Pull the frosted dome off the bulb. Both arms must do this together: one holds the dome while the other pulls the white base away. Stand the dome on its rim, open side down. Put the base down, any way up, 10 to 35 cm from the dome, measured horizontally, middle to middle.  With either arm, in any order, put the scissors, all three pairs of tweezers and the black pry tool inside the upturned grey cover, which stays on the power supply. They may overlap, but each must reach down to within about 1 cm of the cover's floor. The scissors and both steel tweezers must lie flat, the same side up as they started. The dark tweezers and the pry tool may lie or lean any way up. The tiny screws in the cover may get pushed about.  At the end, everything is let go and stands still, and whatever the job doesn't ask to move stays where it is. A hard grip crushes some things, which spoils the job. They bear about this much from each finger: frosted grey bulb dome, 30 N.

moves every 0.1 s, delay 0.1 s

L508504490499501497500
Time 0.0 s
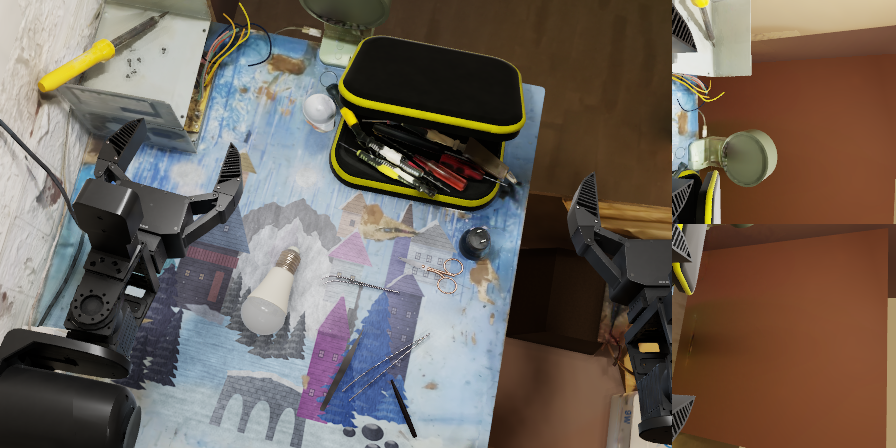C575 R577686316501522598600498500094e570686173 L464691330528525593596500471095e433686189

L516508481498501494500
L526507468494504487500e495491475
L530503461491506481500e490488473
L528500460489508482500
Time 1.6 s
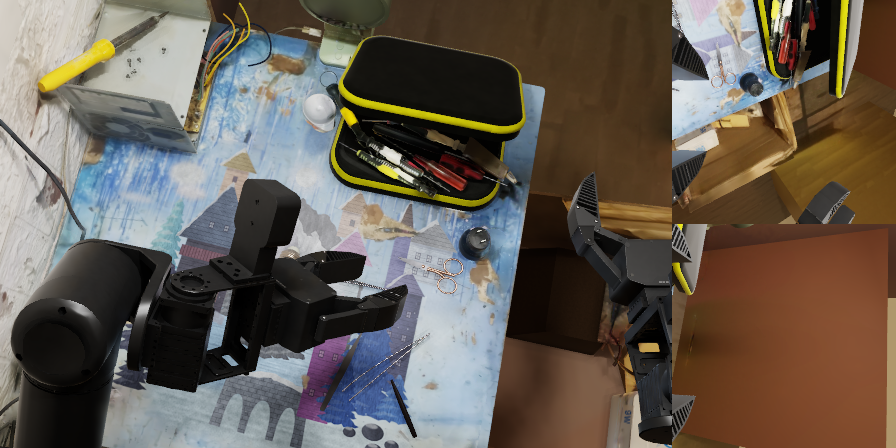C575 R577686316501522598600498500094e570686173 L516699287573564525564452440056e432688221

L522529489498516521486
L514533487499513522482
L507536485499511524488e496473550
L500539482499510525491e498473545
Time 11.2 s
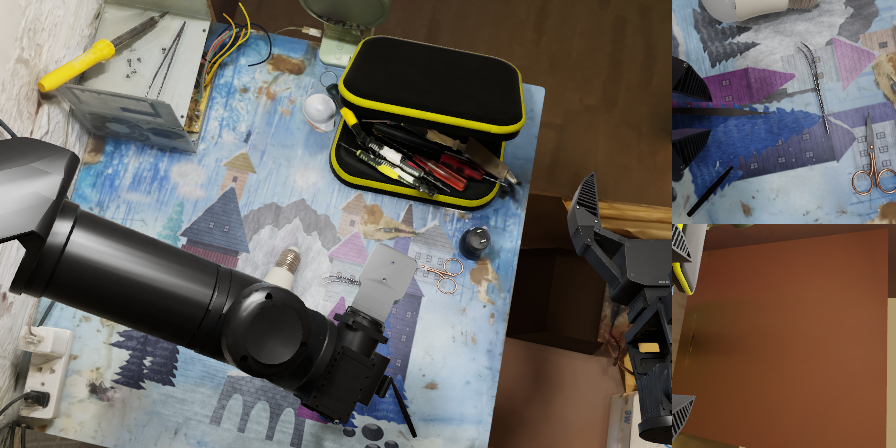C575 R577686316501522598600498500094e570686173 L503736267502600505589500454023e428633280

L498501500
L498501500
L498501500
hold
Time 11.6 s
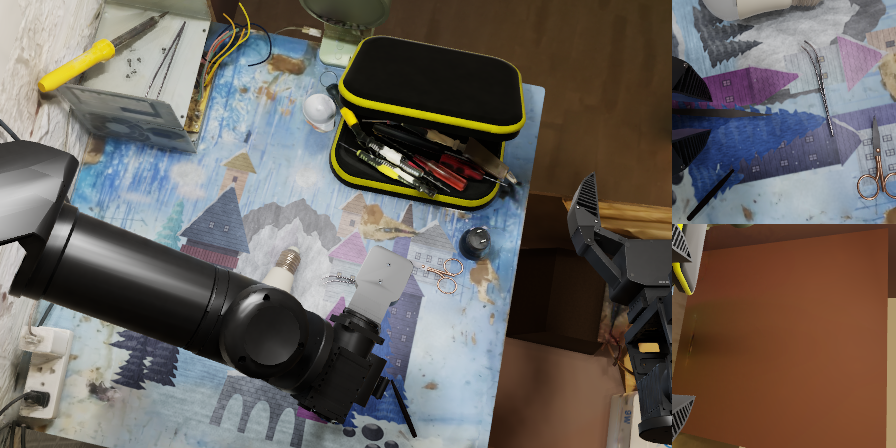C575 R577686316501522598600498500094e570686173 L503737267502600504589500454023e428634280

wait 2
L500510501
L500520501
L499523499
L500520498
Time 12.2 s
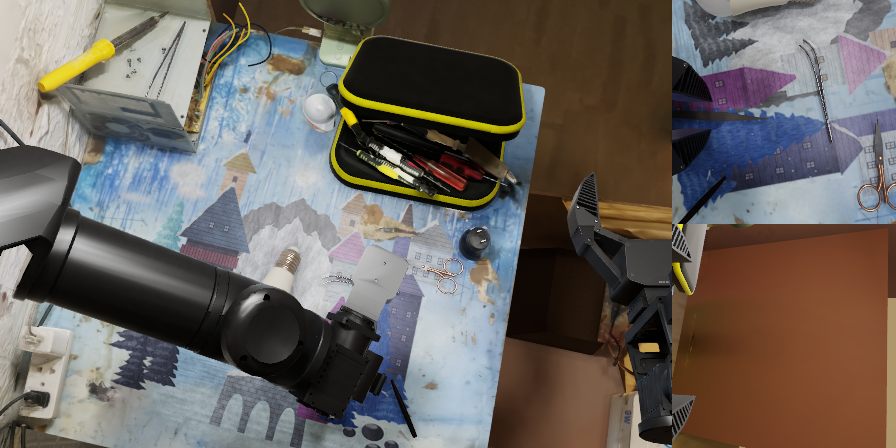C575 R577686316501522598600498500094e570686173 L502741268503600504589499455023e428636279

L501515499
L501510498
L501505498500501501477
L501502499500501501477
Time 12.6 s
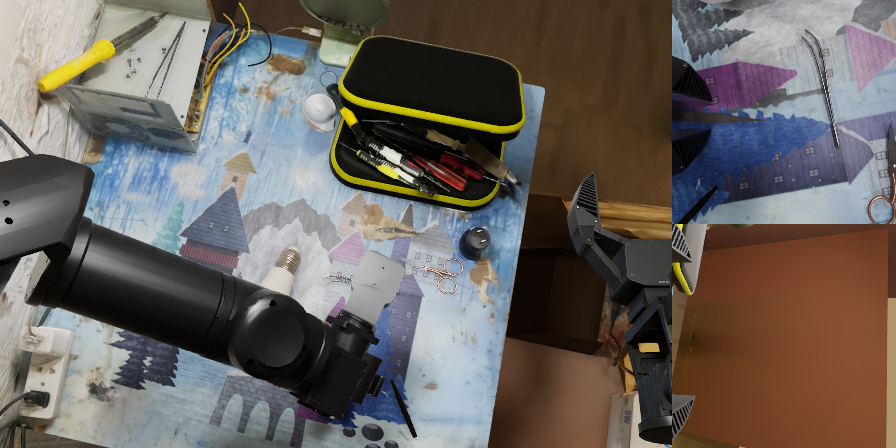C575 R577686316501522598600498500094e570686173 L502747267502600504589500455020e430639279

L502501499500501500484
L501501499500501500493
L501501499500501500493
L501501499500501500493
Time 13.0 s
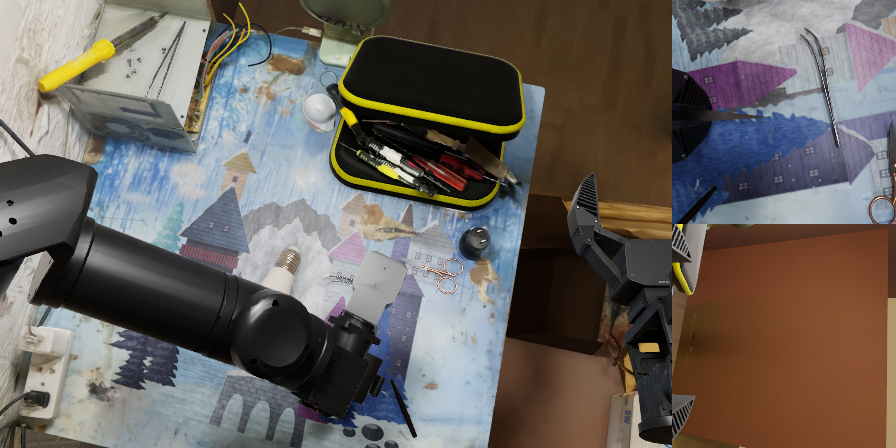C575 R577686316501522598600498500094e570686173 L502748267502600504589500455008e431639279

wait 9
L499489504
L498478509
L492468533503500502493
L487465551504500504493
L482468565506500504493
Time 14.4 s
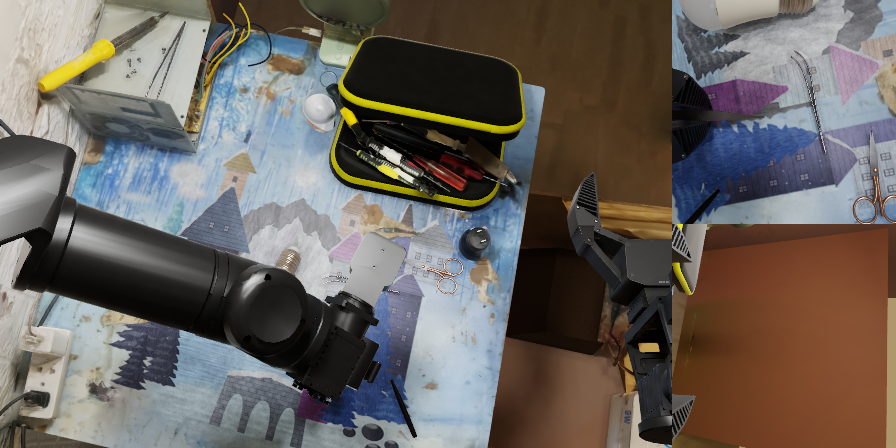C575 R577686316501522598600498500094e570686173 L500741271500600503589501454008e429634280

L479473568507500504493e492479501
L474477567506499505493e492485500
L473478565506499505493
L471479566508499505493
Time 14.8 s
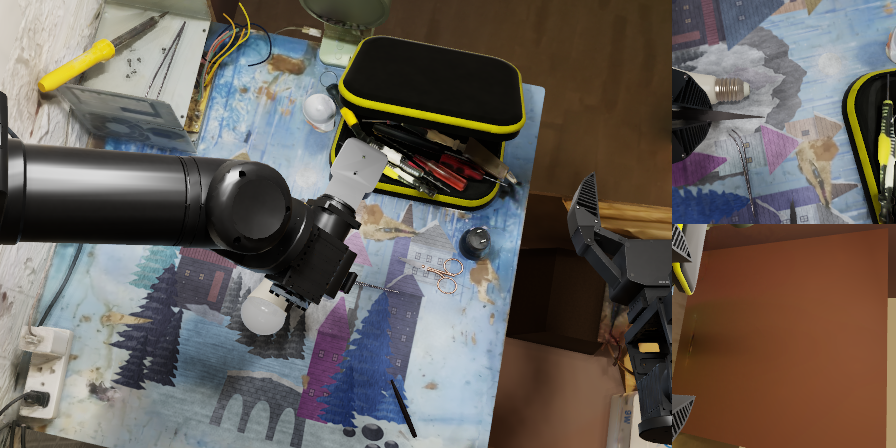C575 R577686316501522598600498500094e570686173 L491730299493599511588511453008e426624281

L469481566508499505493
L468484564508499506493
L470484565508499506493
L473485564508499506493e514499504
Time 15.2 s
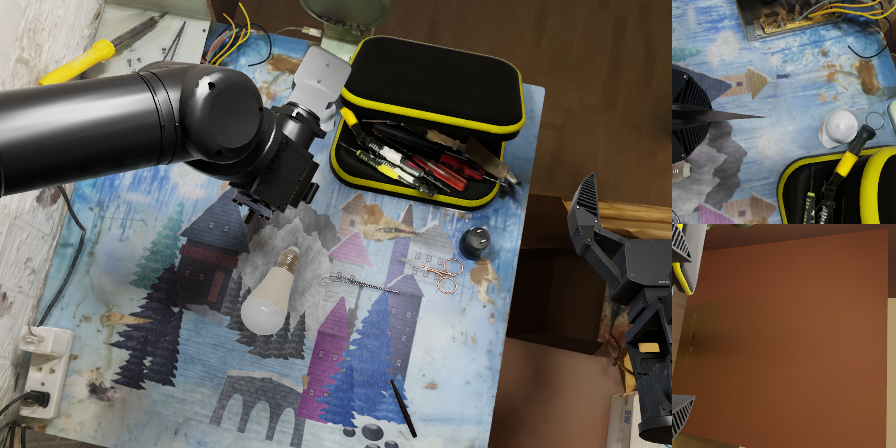C575 R577686316501522598600498500094e570686173 L479723325486597520587522456008e427618282

L471486566508499506493e517503504
L471488561507498505493
L467488559506498506493
L460487545504497508493
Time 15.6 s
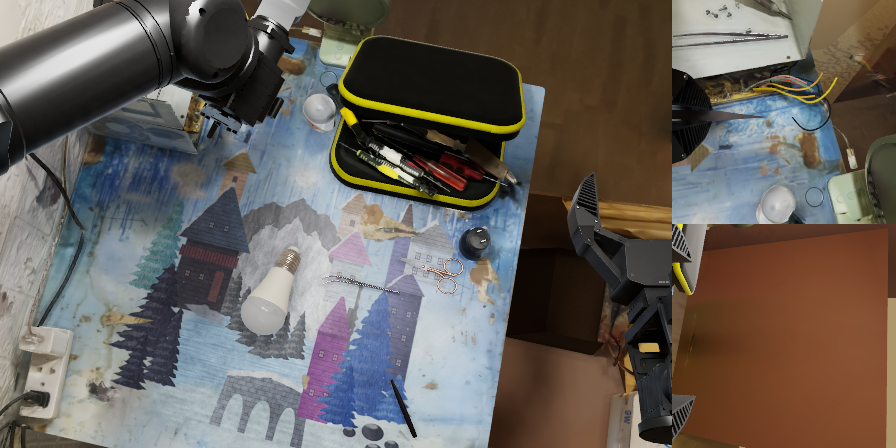C575 R577686316501522598600498500094e570686173 L466718351479593530586532460008e434618283

L455486532502496509493
L455495514498496508493
L456503502496495507493
L469513497497497505493e504516499
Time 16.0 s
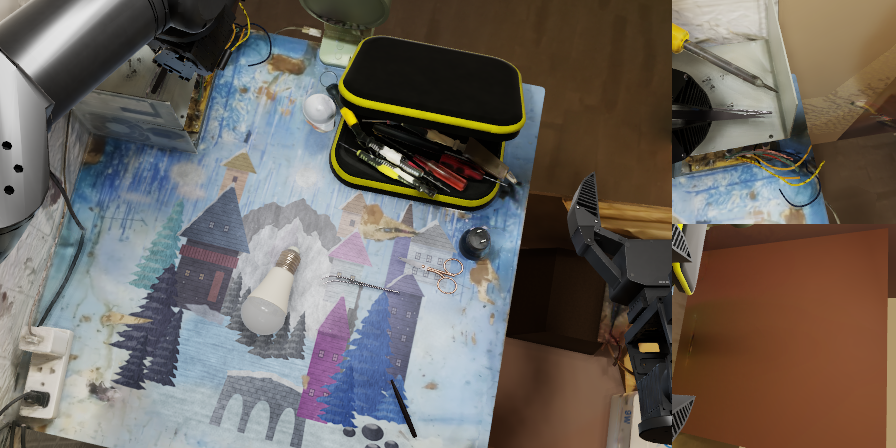C575 R577686316501522598600498500094e570686173 L451715361469590529584541464008e441619284

L482519498499499503493e505519499
L496519497
L496513500500499501493
L499507501500500501514e509508500
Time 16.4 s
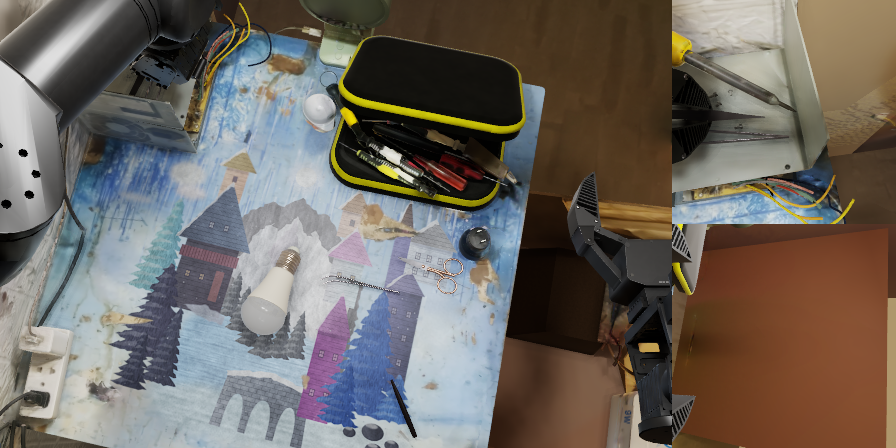C575 R577686316501522598600498500094e570686173 L441722360464590525583544466008e442624284

L503503501500501501510
L503500501500500500508
L504500501
L504500500
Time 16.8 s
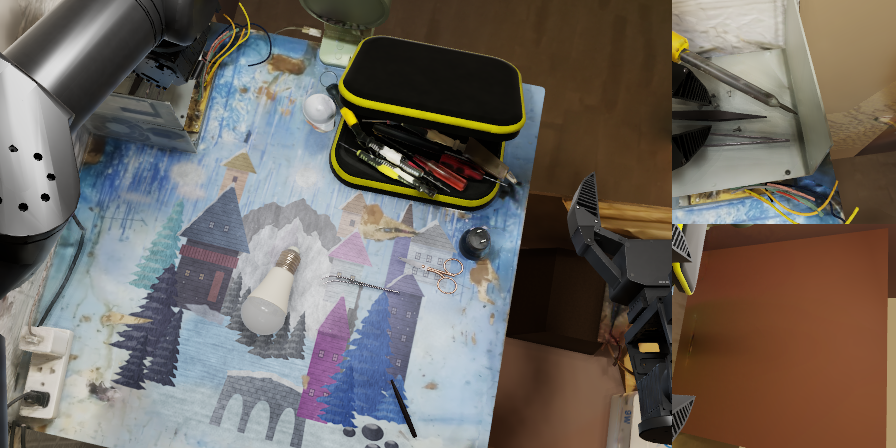C575 R577686316501522598600498500094e570686173 L440723361463589525583544467017e444626284

L504500500
L503500500
hold
hold
